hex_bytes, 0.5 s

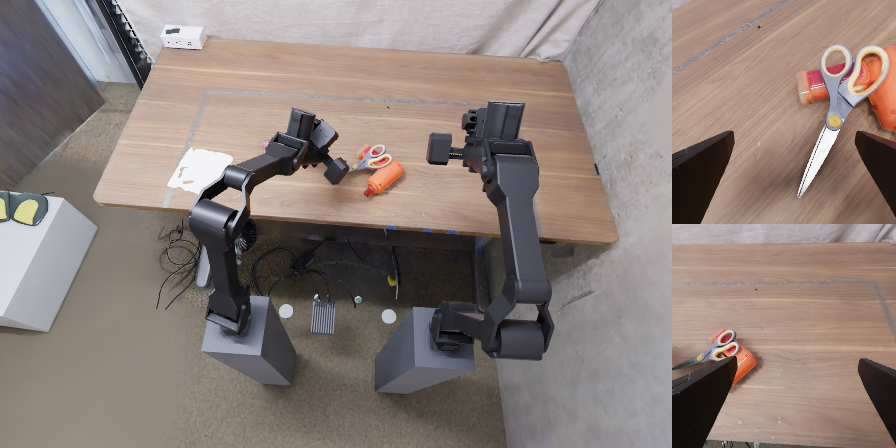R 290 628 528, 4 64 77, 100 1 -6, 86. L 3 809 653, 53 63 57, 66 12 -74, 86. Camera 908, 1 88 47, 100 -2 0

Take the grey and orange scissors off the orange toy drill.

800800800800800800000725A3FA3767F8879A0000
